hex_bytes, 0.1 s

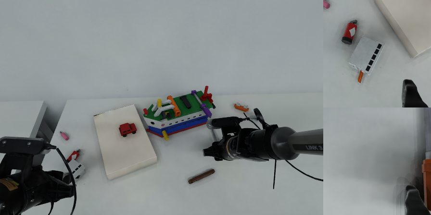R 176 568 338, -3 89 46, 99 -2 12, 30. L -227 409 184, 8 79 61, 99 0 -12, 25. Camera 585, -2 73 68, 100 3 0

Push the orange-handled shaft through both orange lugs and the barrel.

800800800800800800B3E800800800800800800BCC
